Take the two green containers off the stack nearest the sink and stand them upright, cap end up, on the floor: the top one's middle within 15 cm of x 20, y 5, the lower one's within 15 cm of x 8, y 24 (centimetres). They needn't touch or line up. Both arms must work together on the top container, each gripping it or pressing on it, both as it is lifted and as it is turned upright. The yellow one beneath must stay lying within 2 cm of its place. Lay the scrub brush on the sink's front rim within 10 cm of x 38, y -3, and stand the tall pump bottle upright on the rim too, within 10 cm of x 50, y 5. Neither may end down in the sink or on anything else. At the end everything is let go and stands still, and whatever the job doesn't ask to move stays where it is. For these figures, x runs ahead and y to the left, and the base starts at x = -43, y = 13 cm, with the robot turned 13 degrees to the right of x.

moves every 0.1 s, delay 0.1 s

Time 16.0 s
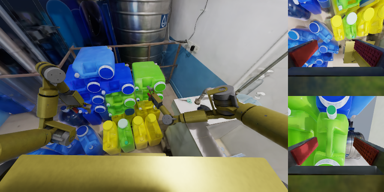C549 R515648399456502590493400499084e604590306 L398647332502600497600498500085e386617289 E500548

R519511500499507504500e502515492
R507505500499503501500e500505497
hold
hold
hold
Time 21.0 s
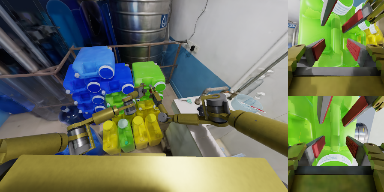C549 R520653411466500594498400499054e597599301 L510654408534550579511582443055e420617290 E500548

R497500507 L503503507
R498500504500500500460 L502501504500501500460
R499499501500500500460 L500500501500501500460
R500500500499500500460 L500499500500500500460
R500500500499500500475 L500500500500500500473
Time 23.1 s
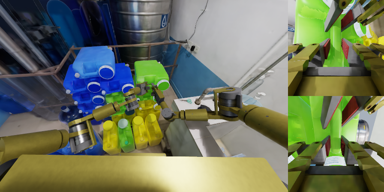C549 R525641406472505596498400504022e608591305 L516643403538554575508579439028e422612294 E500548

R515461473495506499490 L514460474495506500490
R514460473495505500490 L514459474495506500490
R512459472494504500490 L513459474495506499490
R510459471494504499490 L513459474495506499490
R506461469494504497490 L509461471494505497490
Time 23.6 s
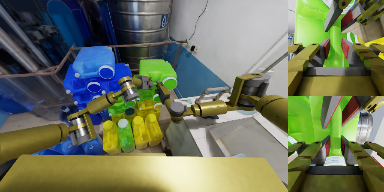C549 R532620390482516597498401516022e617575310 L523622388547561564503571430028e423605300 E500548

R501462467493503495490 L505462468494504495490
R495463465492502493490 L499465465492503493490e490489509
R491464464491501491490 L494468463491502491490e484491509
R487466463490500491490 L491469464491501490490
R486466463490499491490 L490470464491501490490
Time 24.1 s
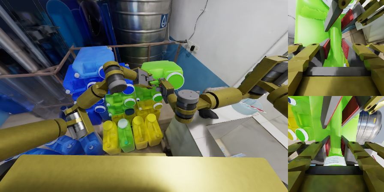C549 R532603373490532594488406531022e612560312 L524606371557564552506560420028e421600304 E500548

R485466464489500493490e470460498 L489469463491501492490e487490508
R484466465487501495490e469461495 L488468464491501494490e485481513
R483466465486502497490 L485468466492501497490
R482467465485502499490 L484467466492502499490
R481468465484502501490 L485465466492502500490e491463517
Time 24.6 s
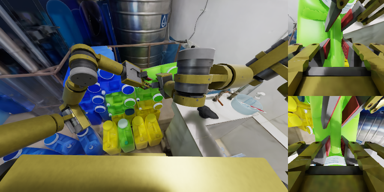C549 R525584351498557582476420555022e594540311 L516587349566565538513540409028e417593308 E500548

R481468466483503501490 L485465466492503500490e487458518
R481468466483503501490 L482466467492502501490
R481468466483504501490 L483465467493502501490
R483475469484503501490 L486470470493502501490e496466508
R485481472483503502490e483476483 L487476473492501501490e492467507
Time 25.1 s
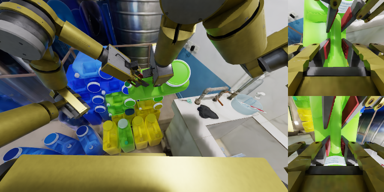C549 R516568333502581559480442579022e579528304 L507570330566571524511523403027e416575314 E500548

R489490481484502503490e493483490 L488487482494500503490
R492498488486501504490 L492496487495500505490
R494501492490501503490 L494499491497500504490
R495505494490500503490 L495502495497500504490e494488502
R494510494487500505490 L495507495495499505490e495487502
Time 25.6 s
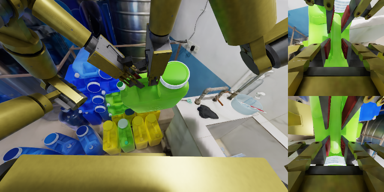C549 R511565324498593536485464592022e575523300 L502565322561577517511512401026e415564316 E500548

R496508497490500504490 L495505497497500504490
R497508497490500504490e507502504 L496505496497500505490
R495510495487500505490e508504505 L494508495496499506490
R497508498491500503490 L496505496497500504490
R497508497490500503490 L497505496497500504490
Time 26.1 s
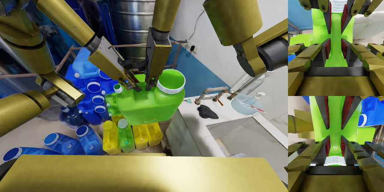C549 R508569321490598515487483598022e577527303 L499569319553584512513506401024e415559316 E500548

R495510495487500505490 L495508495495499506490
R496509496489500504490 L496506496496499505490
R498506498493500502490 L497503497498499503490
R499503500497501501490 L499501498
hold
